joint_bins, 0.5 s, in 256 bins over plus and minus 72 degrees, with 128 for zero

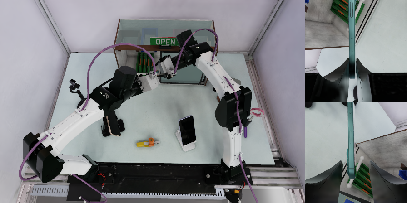R joints 23 121 120 -60 -63 -101, 399 18 255, -15 90 -40, 67 39 63, 40. L joints -40 76 69 -27 -12 42, 336 108 255, 76 -34 -55, -65 -41 -65, 10. Camera -169 6 955, 51 2 -86, 2 -100 -2

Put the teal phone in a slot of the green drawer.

125 129 133 114 125 120 117 128 128 128 128 129 128 0
